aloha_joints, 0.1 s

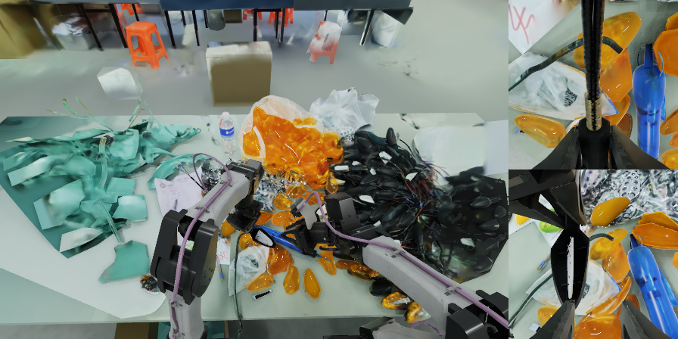R joints 18 73 41 -15 -37 -10, 276 -34 169, 33 74 -59, 74 -59 -32, 28. L joints -22 108 88 -72 5 -76, 313 85 130, -6 -7 -100, 81 -59 -1, 17. Camera -62 75 827, 67 -2 -74, -2 -100 0
[-0.389, 1.889, 1.535, -1.251, 0.084, -1.335, 0.19, 0.319, 1.274, 0.714, -0.262, -0.640, -0.167, 0.32]

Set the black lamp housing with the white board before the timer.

[-0.380, 1.885, 1.526, -1.253, 0.082, -1.330, 0.12, 0.318, 1.194, 0.736, -0.384, -0.512, -0.061, 0.31]
